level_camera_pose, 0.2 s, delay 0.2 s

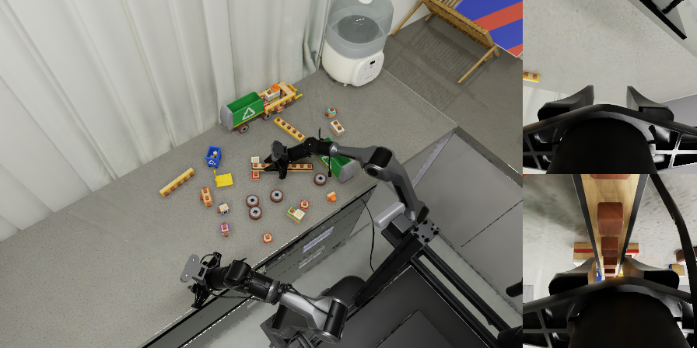R 27 1257 816, -77 63 -4, 6 1 -100, 31. L -195 1097 303, -63 74 22, -33 0 -94, 42. Camera 1302, 0 85 52, 100 0 0
R507814454423563496506501400031 L451774326437574522467500406042

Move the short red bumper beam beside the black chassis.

R508816454424565495506500400052 L451774326437575522467500406042
